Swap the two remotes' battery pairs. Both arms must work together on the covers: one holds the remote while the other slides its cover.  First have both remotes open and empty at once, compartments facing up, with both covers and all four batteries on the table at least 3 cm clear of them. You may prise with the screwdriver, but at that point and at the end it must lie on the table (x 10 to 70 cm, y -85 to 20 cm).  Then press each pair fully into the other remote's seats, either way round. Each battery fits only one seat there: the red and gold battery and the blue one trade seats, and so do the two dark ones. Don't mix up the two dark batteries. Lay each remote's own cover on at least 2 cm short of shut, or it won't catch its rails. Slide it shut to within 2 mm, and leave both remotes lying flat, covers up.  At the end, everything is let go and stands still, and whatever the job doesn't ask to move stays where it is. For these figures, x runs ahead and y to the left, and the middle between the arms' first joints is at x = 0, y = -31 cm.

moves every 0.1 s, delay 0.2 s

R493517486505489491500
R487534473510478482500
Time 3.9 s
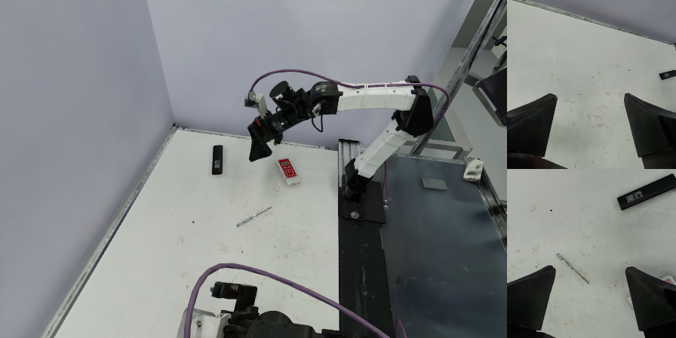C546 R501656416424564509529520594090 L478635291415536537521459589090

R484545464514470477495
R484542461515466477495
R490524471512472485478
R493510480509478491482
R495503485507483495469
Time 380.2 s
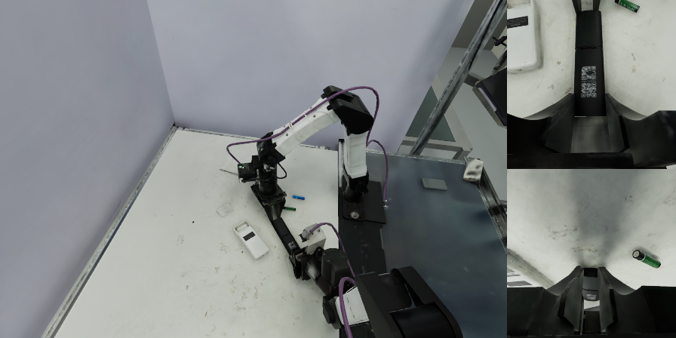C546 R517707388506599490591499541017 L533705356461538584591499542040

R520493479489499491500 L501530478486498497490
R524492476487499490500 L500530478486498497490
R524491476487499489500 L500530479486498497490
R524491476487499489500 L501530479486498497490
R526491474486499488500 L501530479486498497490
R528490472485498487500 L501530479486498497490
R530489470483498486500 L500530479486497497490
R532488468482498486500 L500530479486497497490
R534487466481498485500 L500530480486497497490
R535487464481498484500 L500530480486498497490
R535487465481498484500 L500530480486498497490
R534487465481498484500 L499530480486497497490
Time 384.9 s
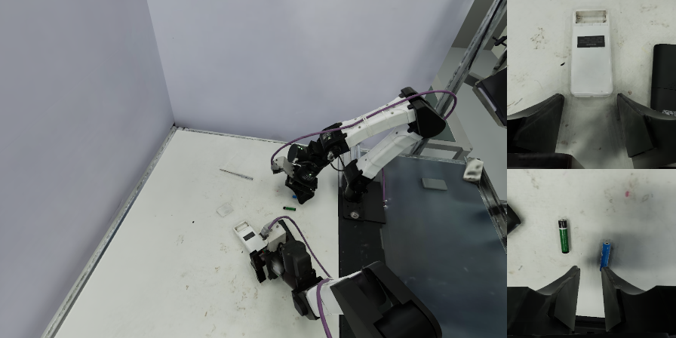C546 R540703406462593500519508598026 L506705356448543574582500558071

R480495517507504508500 L487474515510500506500
R480495517507504508500 L488474515510500505500
R480495517507504508500 L488474515510500505500
R480495517507504508500 L488474514509500505500
R480495517507504508500 L487474514509500505500
R482495516507503507500 L487474514509499505500
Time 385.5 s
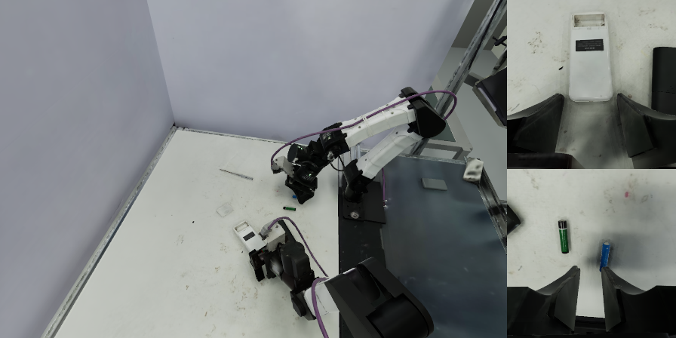C546 R540703406461592500519507598026 L506705356448542575582500557071

R485496512505502505500 L487474514509499505500
R489497507504501504500 L487474514509499505500
R492498504502501503500 L487474514509499505500
R493497503502501503500 L487474514509499505500
R494498502 L488476513509499505500
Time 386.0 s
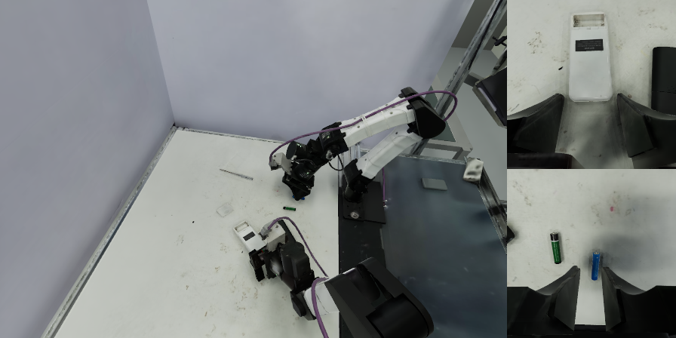C546 R536702409457590506521504598026 L505704357448541575582500557071

R494498502 L492482509507500504500
R494498501 L496489504504500502500
R495498501 L499495502
R495498501 L499496502
R495498501 L499496502
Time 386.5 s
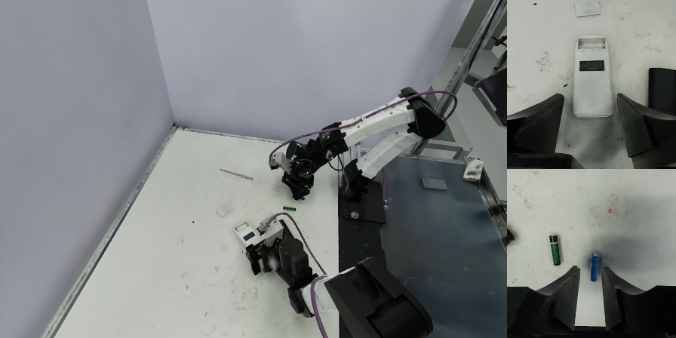C546 R536702410457590506521503598026 L503700359446535577582499558071

R495498501 L499496502
R495498501 L499496502
R495498501 L499496501
R495498501 L500497501
R496498501 L500497501
R497499500 L500497501
R498499500 L500497501
L500497501
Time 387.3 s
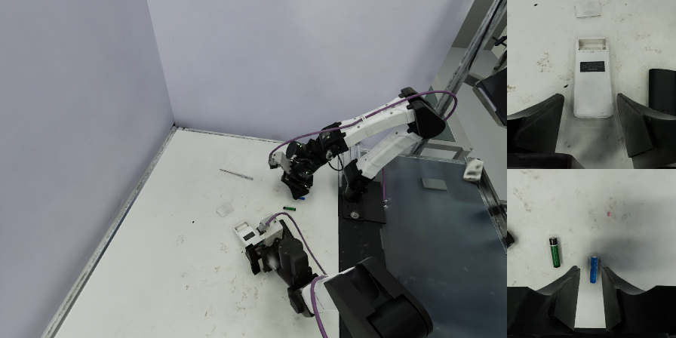C546 R535702410456589507521503598026 L503700359446534577582499558071

L500500501
L501503501500500500500
L501505501
L501509501498499499500
L502512500497499499500
L502511501
L503512500497499498500
